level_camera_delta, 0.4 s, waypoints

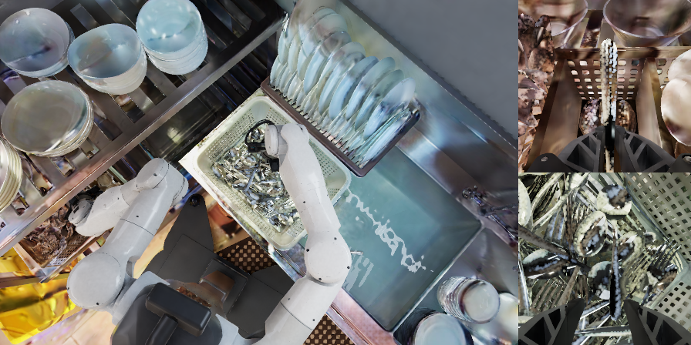R 35 1094 308, -17 98 13, -8 -14 99, 36. L -654 1257 188, -55 72 42, 64 4 77, 7. Camera 1367, 0 98 21, 100 0 0

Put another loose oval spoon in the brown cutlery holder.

R482510523500495498501 L497508503497499498493
